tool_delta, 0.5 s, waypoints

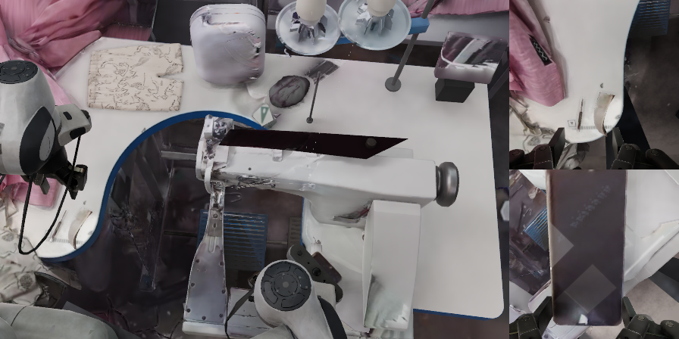R 46 1104 138, 2 100 2, 66 0 -76, 76. L -404 1084 379, -7 97 -23, 99 4 -16, 56. Camera 1200, 0 93 37, 100 0 0

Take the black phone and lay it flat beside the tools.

R456437471505506428460 L538600429482505431532
